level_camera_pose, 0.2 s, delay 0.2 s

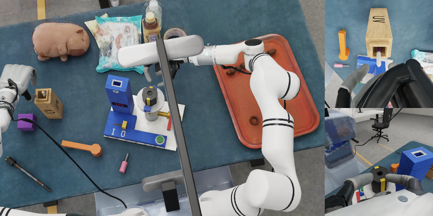R -23 1158 473, -49 36 -79, -85 2 53, 21, tips 3 98 121, -13 117 150, -14 79 83, -30 81 74, -49 81 77. L -404 1184 462, 34 94 1, -2 -1 100, 29, tips 5 91 124, 27 118 145, 27 71 84, 38 79 72, 51 86 60. Camera 1417, 0 95 32, 100 0 0
R494790368451536421415502553021t500500500i500500500m500500500r500500500l500500500 L399796365534594501498499600029t500500500i500500500m500500500r500500500l500500500

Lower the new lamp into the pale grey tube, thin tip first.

R494790368451536421415502553026t500500499i500499500 L403800365530595501499499600026
